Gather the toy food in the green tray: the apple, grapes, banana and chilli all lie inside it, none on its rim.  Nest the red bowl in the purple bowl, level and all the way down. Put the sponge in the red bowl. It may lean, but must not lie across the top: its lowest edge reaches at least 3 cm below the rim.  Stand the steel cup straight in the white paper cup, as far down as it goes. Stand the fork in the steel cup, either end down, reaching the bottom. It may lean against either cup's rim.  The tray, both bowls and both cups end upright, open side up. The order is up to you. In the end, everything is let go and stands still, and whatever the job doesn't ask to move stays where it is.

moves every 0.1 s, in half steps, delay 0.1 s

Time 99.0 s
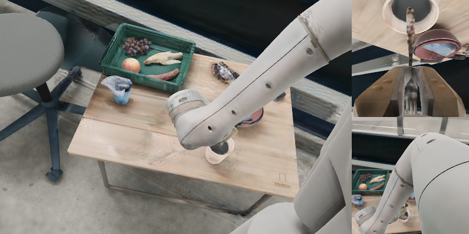C556 R563671360558570541556501417010e575544319

R496552496497500497491
R496548496
R499546496
R501534499
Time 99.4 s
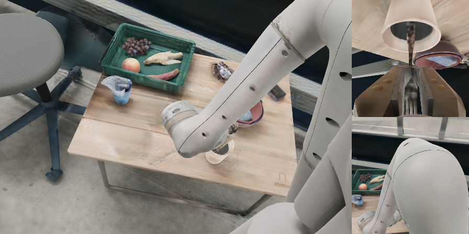C556 R563681359559570540556500417010e569549328

R501522499
R501510499499500499525
R500504500500498500525
R500502500500498500519
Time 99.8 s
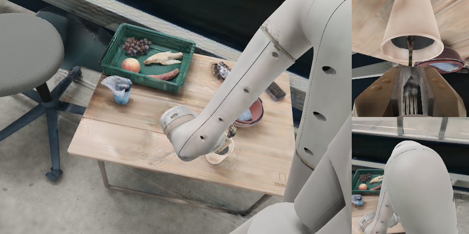C556 R563684359559570540557499417022e566551332

hold
hold
hold
hold
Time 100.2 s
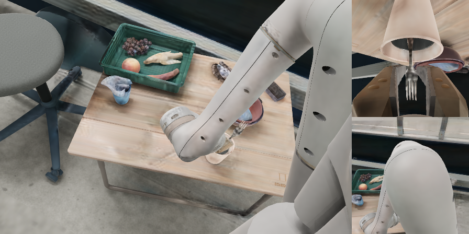C556 R563685359559570540557499418033e566551331

R486478491
R475458483
R465444481
R465442481
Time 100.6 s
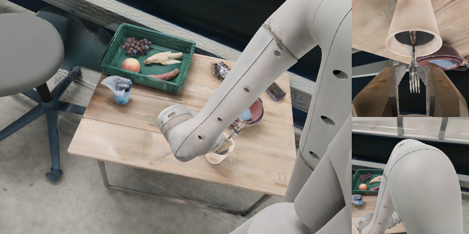C556 R560679356560570540557498418033e567549328

R462440481
R462440481
R462440481e503472458
R463442480e502474459
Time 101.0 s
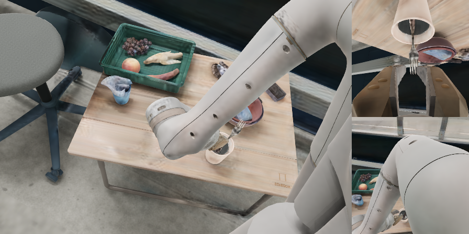C556 R554668352560570539557498418033e570544320

R475462491
R490486498
hold
hold
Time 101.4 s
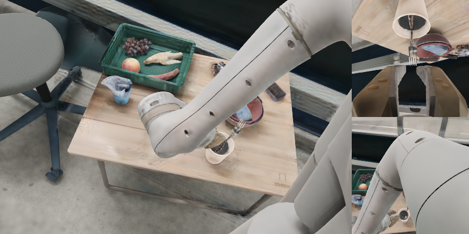C556 R550662350559570540557499418033e570541316

hold
hold
hold
hold
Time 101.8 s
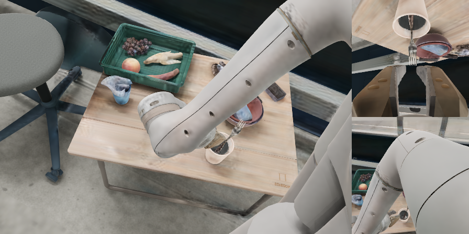C556 R550662350559570540557499418033e570541316

hold
hold
hold
hold
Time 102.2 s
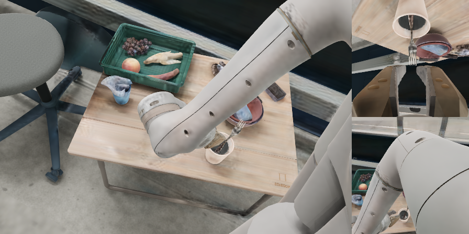C556 R550662350559570540557499418033e570541316

hold
hold
hold
hold
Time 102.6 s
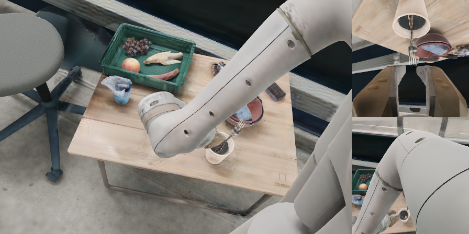C556 R550662350559570540557499418033e570541316

done
